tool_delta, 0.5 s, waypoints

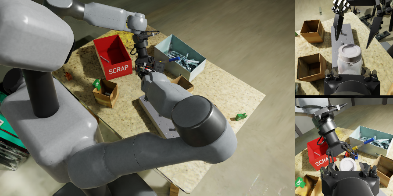R 18 752 745, -6 59 81, 98 21 -8, 77. L 7 842 784, 22 86 -47, -93 3 -37, 69. Camera 1045, 0 79 61, 100 0 0

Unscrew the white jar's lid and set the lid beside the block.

R483502527500500500501 L500500500500500500459
